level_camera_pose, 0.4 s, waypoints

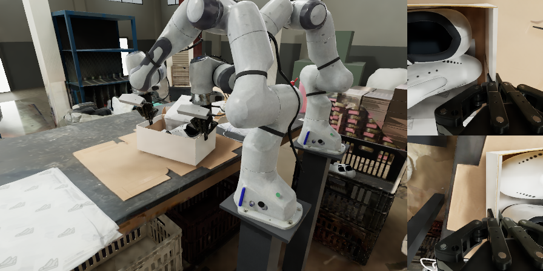R 9 426 981, 8 99 11, -86 1 51, 5. L -268 416 1143, 9 98 18, -86 -1 51, 5. Camera 540, 0 39 92, 100 -1 0
R502606495508599511414501551005 L433604536509598518414499551005

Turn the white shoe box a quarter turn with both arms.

R499608493509599514415500553000 L433607537509598515415500553000
